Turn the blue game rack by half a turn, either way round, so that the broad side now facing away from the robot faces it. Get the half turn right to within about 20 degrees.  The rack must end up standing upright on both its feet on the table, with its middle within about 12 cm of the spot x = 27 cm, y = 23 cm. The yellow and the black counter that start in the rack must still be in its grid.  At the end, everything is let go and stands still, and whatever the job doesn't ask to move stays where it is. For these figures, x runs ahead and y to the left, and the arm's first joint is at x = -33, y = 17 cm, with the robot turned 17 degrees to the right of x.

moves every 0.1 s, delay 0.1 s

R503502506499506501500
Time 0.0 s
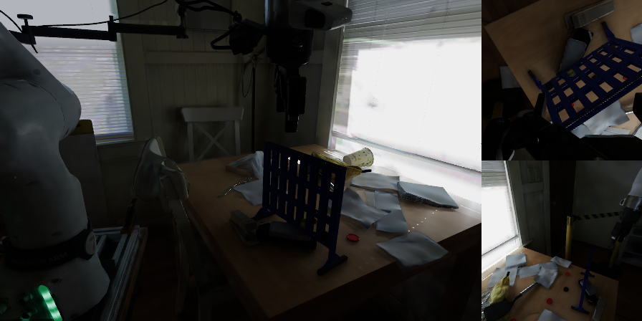C519 R522528385504597525494476597088e404438347

R506504511497513502500
R514509525494527504500
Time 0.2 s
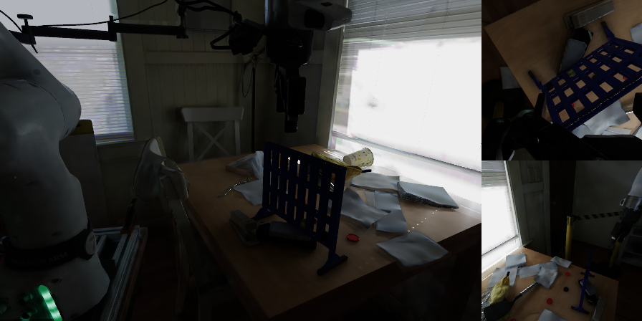C519 R522529386504597524497476597088e404438347

R521513535491539506500
R527516542489547507500
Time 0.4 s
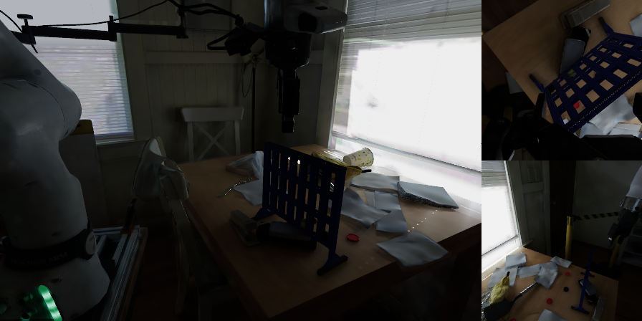C519 R522530389505597522510478597088e405438349

R532517544488550508500
R535517545488552508500
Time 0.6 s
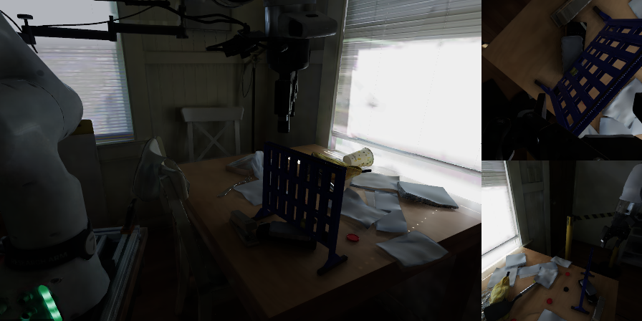C519 R524532396506599515534484593088e409437352

R537516544489552508500
R534513537491544507500
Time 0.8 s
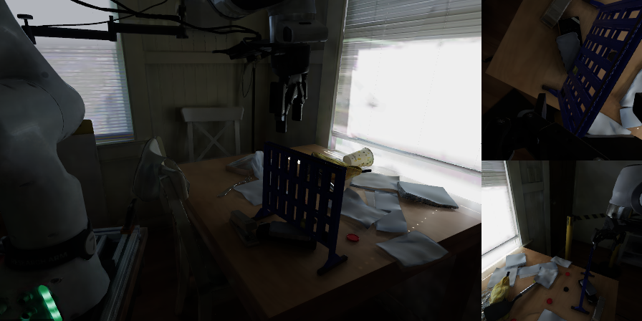C519 R528535402505600507557491582088e416437356

R528510529493535506500
R520505515496522505500
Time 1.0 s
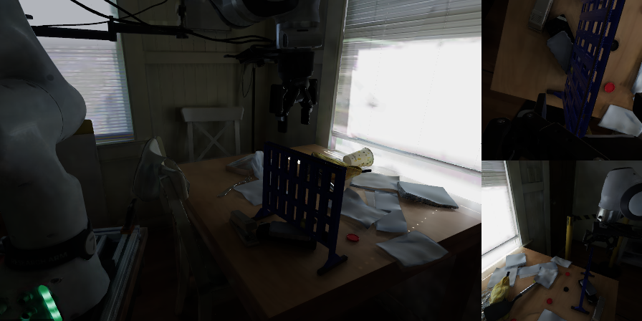C519 R532538409503600502574496568088e424437358

R513500506497513504500
R508496500498506502500
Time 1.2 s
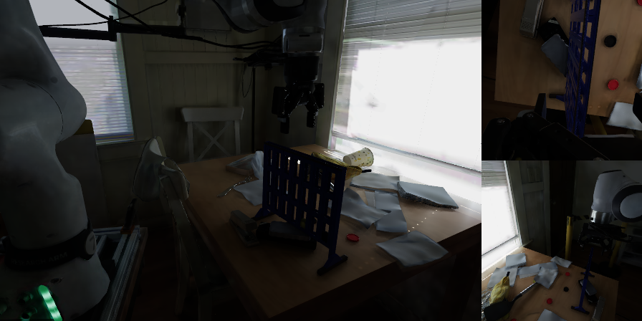C519 R534539412501600501581499559088e430438359

R504495498498504501500
R502495498498502501500
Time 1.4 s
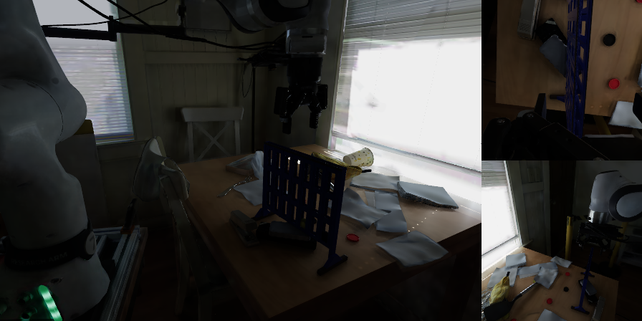C519 R536539412500600501582499557088e432438359

R500495498
R501496498
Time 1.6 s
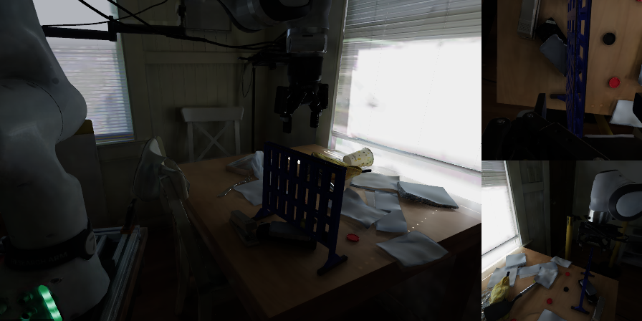C519 R536539412500600500583500556088e432438359

R501498499
hold
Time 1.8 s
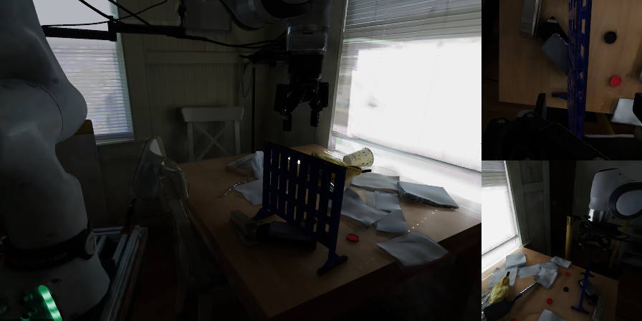C519 R536538411500600499583501556088e432438359

hold
hold
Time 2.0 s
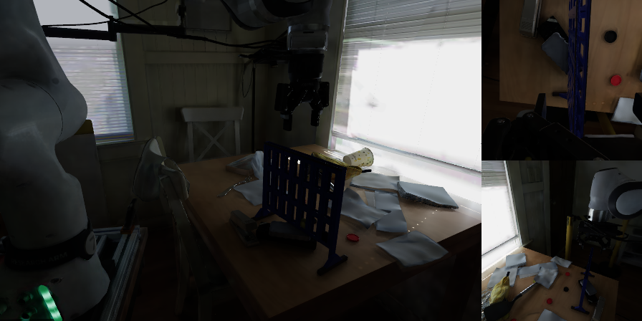C519 R536538411500600499583501556088e432438359

hold
hold
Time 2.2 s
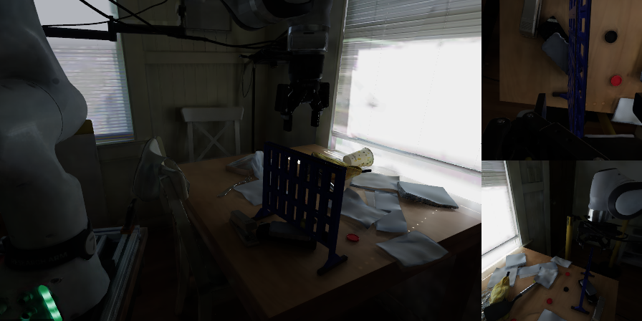C519 R536538411499600499583501556088e432438359

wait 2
R499514497
R499529494
R499528494
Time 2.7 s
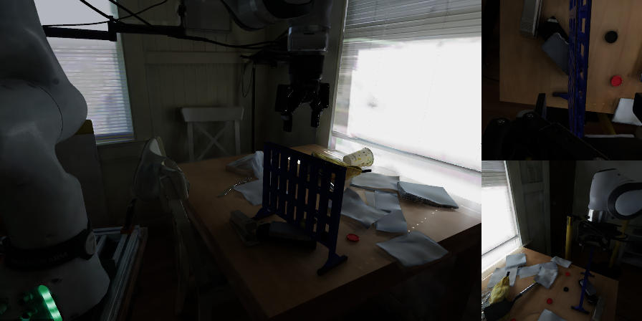C519 R536539411499600499583502556088e433438360

R500538495
R501543497
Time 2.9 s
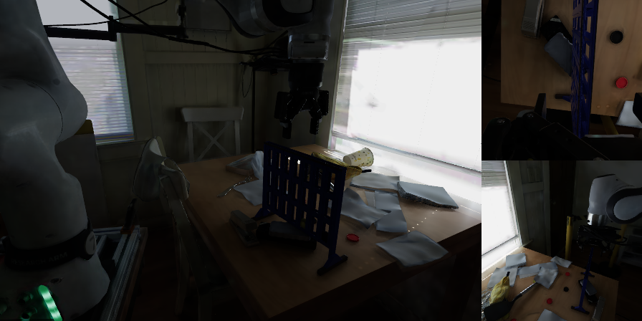C519 R535544410498600498583503556088e434439360

R501535499
R500533499
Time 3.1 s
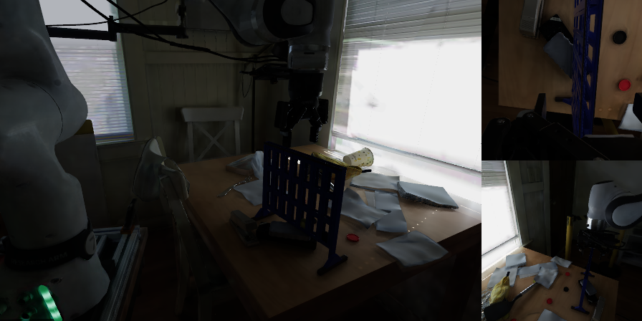C519 R535549410497600498583503556088e437439360

R501529500
R501524500501501497500
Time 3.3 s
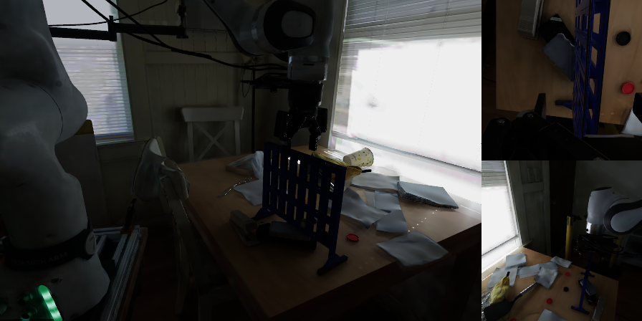C519 R535554410497600498583503556088e439439360

R500520500
R500513500501501497460
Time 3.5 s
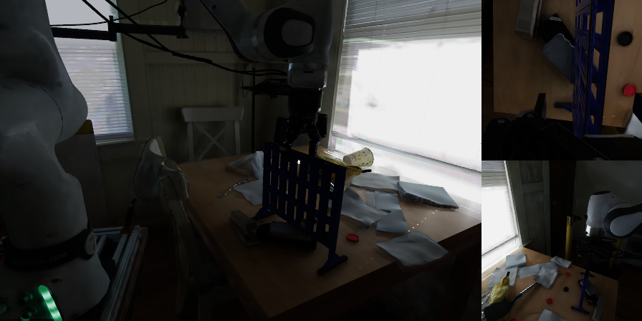C519 R536557410497600498583503556088e440440360

R500507500501500497460
R500504499501500497460
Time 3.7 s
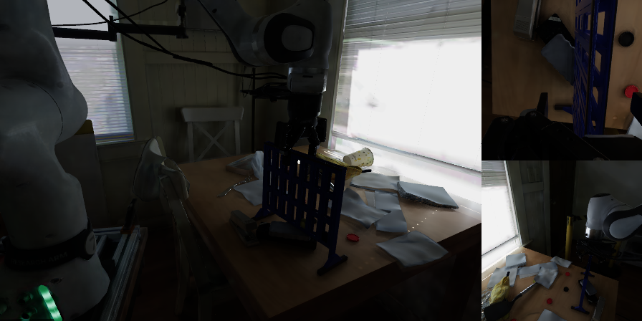C519 R536559410497600498583503556079e441440360

R500503499501500497460
R499503499501500498460
